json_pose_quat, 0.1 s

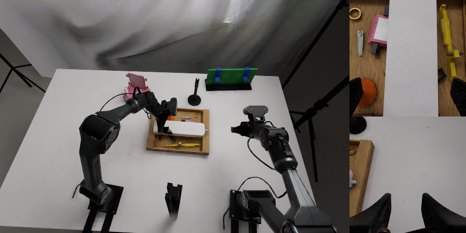R 270 -281 215, 59 4 -81, 6 -100 -1, 34. L 337 35 95, -2 -49 -87, -100 2 2, 100. Camera -119 -6 930, 51 2 -86, 5 -100 0
{"right": {"position": [0.270, -0.281, 0.215], "rotation": [0.014, -0.950, -0.025, -0.310], "gripper": 0.034}, "left": {"position": [0.337, 0.035, 0.095], "rotation": [0.185, 0.680, -0.689, 0.170], "gripper": 0.100}}

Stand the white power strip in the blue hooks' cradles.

{"left": {"position": [0.335, 0.032, 0.088], "rotation": [0.186, 0.680, -0.688, 0.170]}}
